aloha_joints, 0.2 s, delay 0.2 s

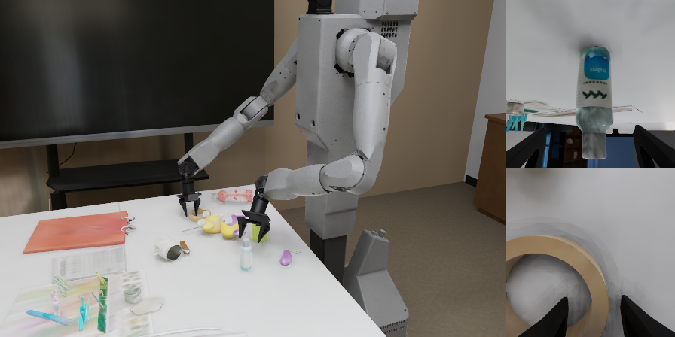R joints -23 -37 47 59 19 -5 57, 531 -312 24, 0 26 -96, 100 -4 -1, 42. L joints 24 31 -80 -92 -100 32 89, 421 128 104, 50 50 -71, -71 70 -1, 71. Torso joints -100. Base. Camera 977 1535 929, -35 -87 -34, -93 38 0
[0.425, 0.541, -1.399, -1.598, -1.740, 0.559, 1.560, 0.79, -0.406, -0.652, 0.826, 1.024, 0.335, -0.080, 1.001, 0.47, -0.100, 0.000, 0.000, 0.000]

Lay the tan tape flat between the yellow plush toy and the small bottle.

[0.306, 0.692, -1.235, -1.816, -1.353, 0.500, 1.440, 0.80, -0.412, -0.630, 0.834, 0.998, 0.344, -0.069, 0.990, 0.00, -0.100, 0.000, 0.000, 0.000]
